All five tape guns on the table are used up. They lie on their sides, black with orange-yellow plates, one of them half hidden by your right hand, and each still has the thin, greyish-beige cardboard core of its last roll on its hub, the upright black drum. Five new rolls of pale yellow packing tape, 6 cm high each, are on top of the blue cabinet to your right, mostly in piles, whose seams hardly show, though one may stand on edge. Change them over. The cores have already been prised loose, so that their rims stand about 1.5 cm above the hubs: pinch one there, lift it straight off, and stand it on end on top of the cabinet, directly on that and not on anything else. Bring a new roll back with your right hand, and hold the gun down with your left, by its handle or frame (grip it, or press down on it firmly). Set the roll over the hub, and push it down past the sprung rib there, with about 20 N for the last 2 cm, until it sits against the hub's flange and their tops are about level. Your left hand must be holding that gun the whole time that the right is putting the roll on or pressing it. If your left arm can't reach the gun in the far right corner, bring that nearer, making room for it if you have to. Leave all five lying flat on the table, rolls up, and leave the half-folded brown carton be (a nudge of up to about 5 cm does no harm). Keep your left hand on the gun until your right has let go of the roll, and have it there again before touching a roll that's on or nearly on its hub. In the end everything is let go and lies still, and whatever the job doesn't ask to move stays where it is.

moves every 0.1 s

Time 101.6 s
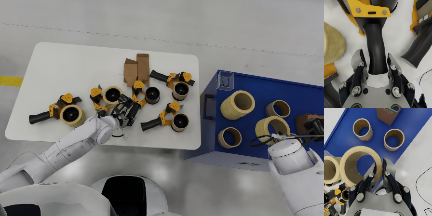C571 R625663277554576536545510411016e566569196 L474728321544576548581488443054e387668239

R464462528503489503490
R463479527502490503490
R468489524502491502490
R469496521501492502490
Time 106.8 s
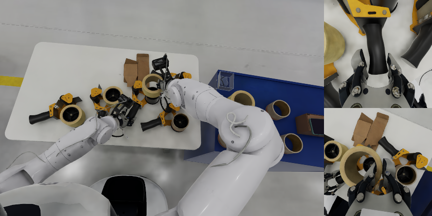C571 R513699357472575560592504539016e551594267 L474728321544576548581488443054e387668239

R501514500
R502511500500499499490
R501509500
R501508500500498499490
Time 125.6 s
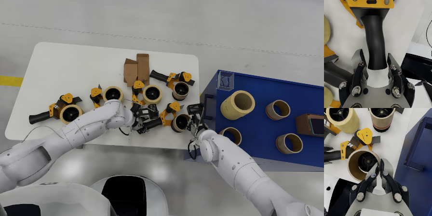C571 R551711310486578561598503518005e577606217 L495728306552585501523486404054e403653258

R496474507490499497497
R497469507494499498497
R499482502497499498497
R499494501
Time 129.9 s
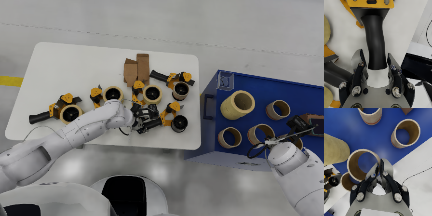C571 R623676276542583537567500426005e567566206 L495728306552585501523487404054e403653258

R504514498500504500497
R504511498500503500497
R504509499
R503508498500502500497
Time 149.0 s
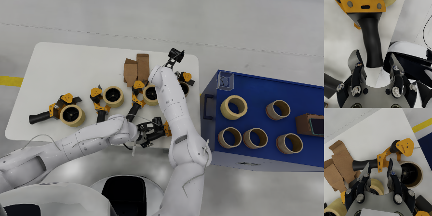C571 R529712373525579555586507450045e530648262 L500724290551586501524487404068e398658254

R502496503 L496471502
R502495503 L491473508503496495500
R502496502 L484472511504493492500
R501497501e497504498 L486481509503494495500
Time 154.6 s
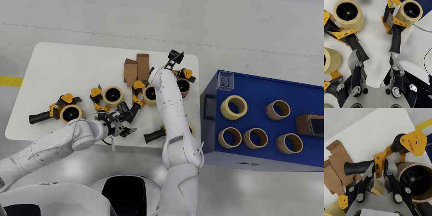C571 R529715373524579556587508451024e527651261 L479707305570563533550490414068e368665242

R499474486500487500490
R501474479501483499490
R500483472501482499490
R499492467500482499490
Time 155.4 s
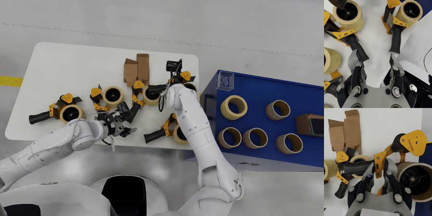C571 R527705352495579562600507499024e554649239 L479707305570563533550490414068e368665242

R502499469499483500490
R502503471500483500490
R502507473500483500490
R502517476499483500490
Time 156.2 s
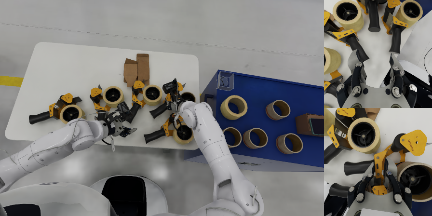C571 R526718337468579552589507545024e562645229 L479707305570563533550490414068e368665242

R501516499
R499514502
R499511500499500501521
R500503500499500501521
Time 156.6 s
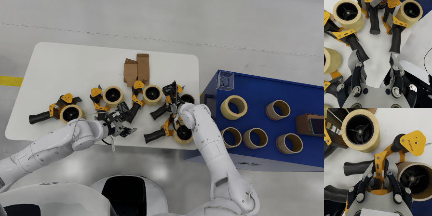C571 R526722337467579552589507545033e561646230 L479707305570563533550490414068e368665242

R500500500500500501518
R500502498
R501503498
R501502498
R501502499
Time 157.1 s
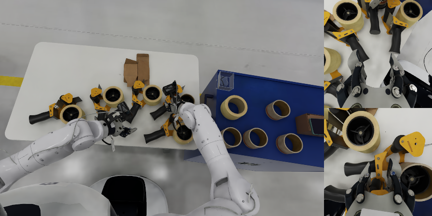C571 R526722337467579552589508545043e561646230 L479707305570563533550490414068e368665242

R500486499499501500481
R501471499499502500481
R501472502501501500487
R511477501502507499500
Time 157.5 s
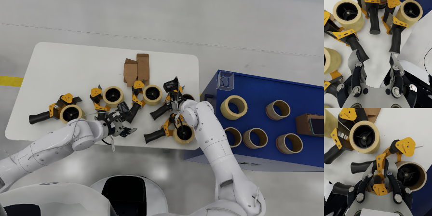C571 R527714337469579553591508541025e564643228 L479707305570563533550490414068e368665242

R520476500501514498500
R516481500501509499500
R519488500502509499500
R530493500502515499500
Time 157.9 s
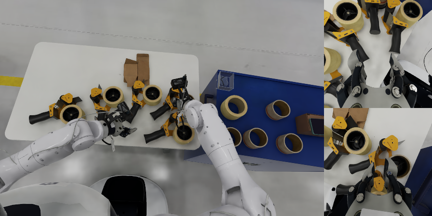C571 R535707337480578559597506525025e567639224 L479707305570563533550490414068e369665242

R532494501502516499500 L512504507501501501500
R528498501502514499500 L525507515503502502500
R522500501502510499500 L528505515503502502500
R521502501501510499500 L528506516503502502500
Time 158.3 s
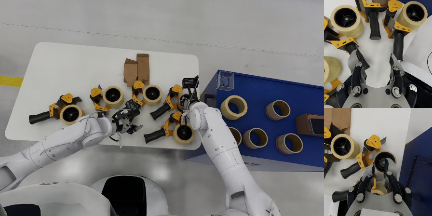C571 R546706337493577564600504506025e568638221 L487709310569564534549494413068e376664246

R522504501501511499500 L527508518503502502500
R520505501502510499500 L525507516503502502500
R514505501501507500500 L519505512503501502500
R511504501501505500500 L516504510
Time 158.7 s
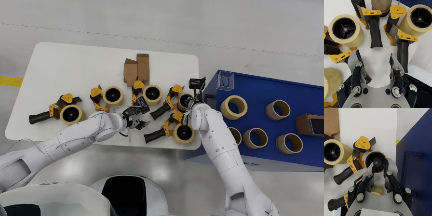C571 R554708337501576565600503494025e568638221 L495712315568564535548498412068e386662251

R510503501501505500500 L514504509502501501500
R508504500500505500500 L512503508
R507504500500504500500 L510502506501501501500
R506503501 L508501505
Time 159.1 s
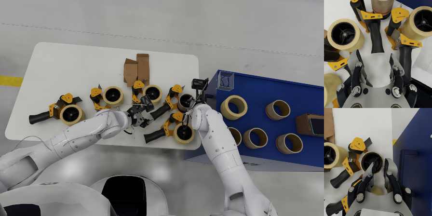C571 R557709337505575565599503489025e567639220 L499714318567565536547500412068e392660252

R506502501501503500500 L508500504502501501500
R505502501501503500500 L508501504
R504502500501503500500 L508501504
R505502500 L507501504
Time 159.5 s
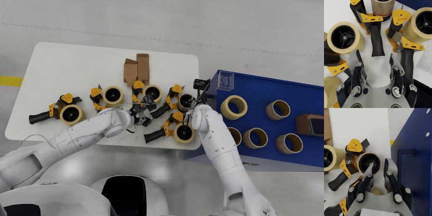C571 R559710337508575566599503485025e567640220 L502715320567565536547501412068e395659253

R503501500 L505499502
L503498500
L502499500
L502499500
L502499499
L502498499
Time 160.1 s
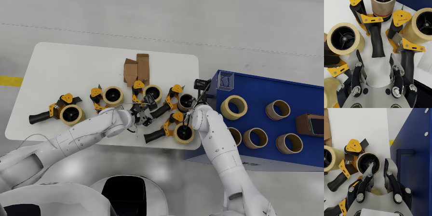C571 R559710337508574566599503485025e567640220 L502715320567565536547501412068e396659254

L502499500
hold
hold
hold
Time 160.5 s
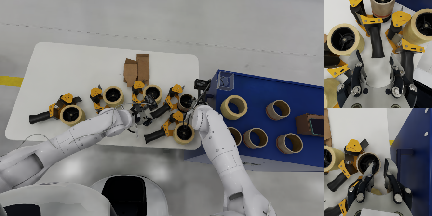C571 R559710337508574566599503485025e567640220 L503715320567565536546502411068e397658254

hold
R500513501 L503509501
R501525503 L505518503
R501529500 L505524503
R500524500 L504524503
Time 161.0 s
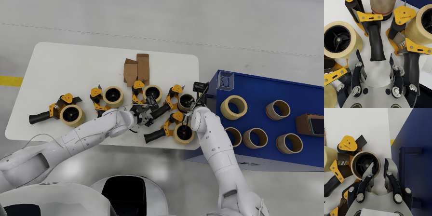C571 R560718337508574566599503485025e564644221 L505721321568564536546502411068e401657254

R500513500499500500476 L504523503
R500504500499500500476 L503523503
R500499501500500499487 L501514502500500501460
L499506500500500501460
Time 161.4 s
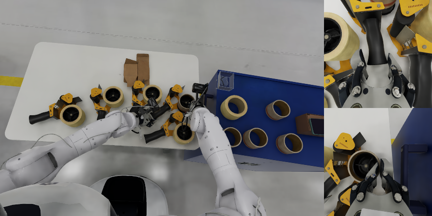C571 R560720337508575566599503485004e563645222 L506728322567565536546502411056e408655253

L500500500500500500460
L500500500500500500460
L500500500500500500460
L500500500500500500460
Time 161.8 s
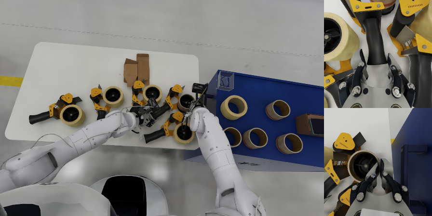C571 R560720337508575566599502485004e564645222 L506728322567565536546502411055e408655253

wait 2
L500499500
L500498500
R500491500
R500482500
R500477500
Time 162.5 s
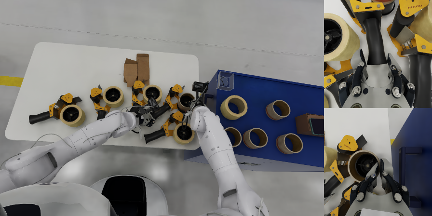C571 R559716337508575566599502485004e565643221 L506727322567565536546502411055e407655253

R501477500
R501478500
R501478499
R501472499500503500497
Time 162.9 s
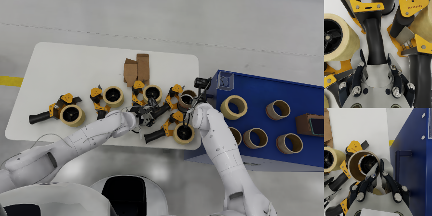C571 R559706337509575566599502484004e568639221 L506727322567565536546502411055e407655253

R502466499500506500497
R500470501500505500497
R500470501500506500497
R500467500500508501497
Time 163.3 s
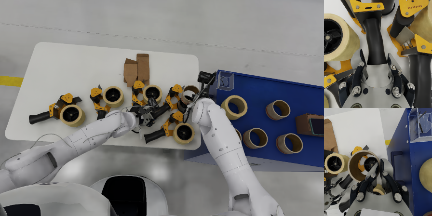C571 R560694337515575564597502474004e570635221 L506727322567565536546502411055e407655254

R500466501501508500497
R500474501501506500497 Le498497505
R500480501501505500497 Le498497505
R501483500500505500497
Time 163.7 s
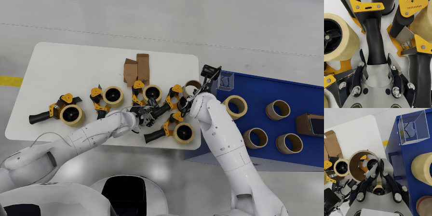C571 R560684337521575563594503465004e570633222 L506727322567565536546502411055e407655254

R500485501500504500497
R500489501
R500492500500502500497
R501493499500503500497
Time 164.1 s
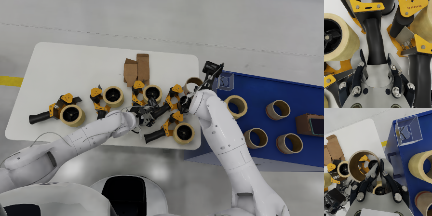C571 R560680337524575562592503461004e571632224 L506727322567565536546502411055e407655255

R500493499
R501493500500502499497
R501493500500503499497e497504503
R500496500e497505501
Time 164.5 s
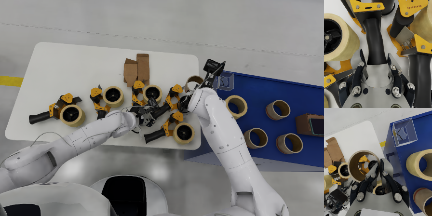C571 R560677337527574562591502458004e570632225 L506727322567565536546502411055e407654255

hold
hold
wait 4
R506496504501501500497e499501501
R523484516505503498497e497505504
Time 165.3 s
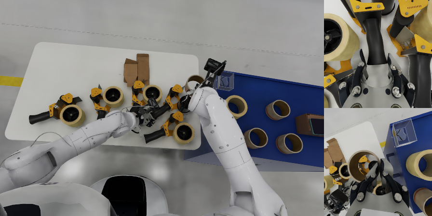C571 R562675338528573562590502457004e569634225 L506727322567565536546502411055e407654255

R548468529509507496497e493510508
R571457534512511495497e489514512
R589456528512515496497e486517516
R600468513508518497497e483518519
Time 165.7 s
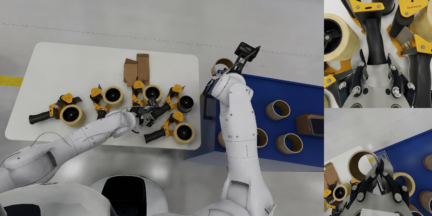C571 R593659348544561566583501444004e565639230 L506727322567565536546502411055e407654255

R602487497503519500497e481517521
R593512482498518503497e480516522
R576535472494516507497e479514521
R553552469491513510497e480511520
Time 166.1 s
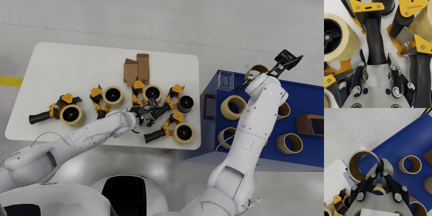C571 R627666339556565551568500426004e558645238 L506727322567565536546502411055e407654255

R532556472490509511497e482508518
R515550478491505510497e486506514
R505533487495502507497e491503508
R500513496499501503497e496501503
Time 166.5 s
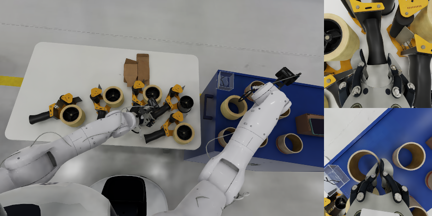C571 R633683330551576541563500422004e553648243 L506727322567565536546502411055e407654255

hold
hold
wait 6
R501507500
R501514500499500501497
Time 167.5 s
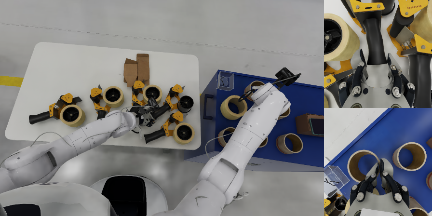C571 R633684330551576541562500422004e552648244 L506727322567565536546502411055e407654255

R499518499
R499515500
R498510500500499500521
R498505500499499500521
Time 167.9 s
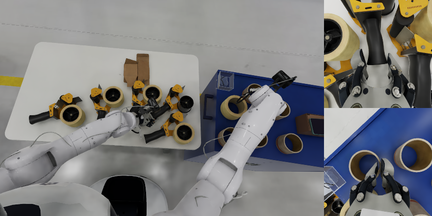C571 R633689330551576540562500422014e552648244 L506727322567565536546502411055e407654255

R499502500500500500516
hold
hold
hold
hold
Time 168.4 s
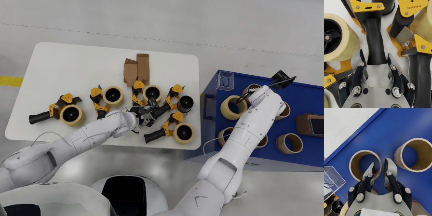C571 R633689330551576540562500422024e552649243 L506727322567565536546502411055e407654255

R497483498500500500513
R493464496501500501513
R481457489503500499508
R467462480504500499500
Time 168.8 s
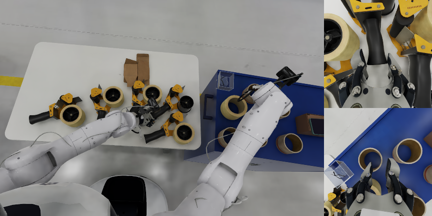C571 R627676327550576542562502422036e552651239 L506727322567565536546502411055e407654255

R464483476502498500500
R472497476502497500500
R477505477501497500500
R482505482e499510474
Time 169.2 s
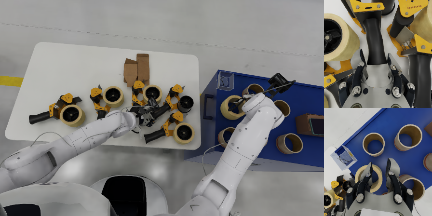C571 R615675319548575545565504424036e549659228 L506727322567565536546502411055e407654255

R486506486501499500500e501506477
R489506488500498500500
R491506489
R493505492500499500500
